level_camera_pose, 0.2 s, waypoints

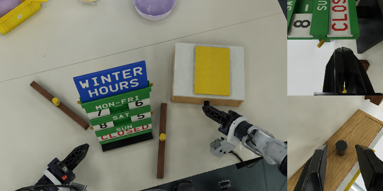R 179 903 254, -58 55 60, -65 -76 7, 37. L -147 857 146, 66 12 75, 3 98 -18, 0. Camera 939, 0 95 31, 100 0 0
R545726314442555560435424507037 L463714286566512575503598482000

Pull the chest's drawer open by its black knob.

R543728317441554560435424506028 L463714286565512575503598482001
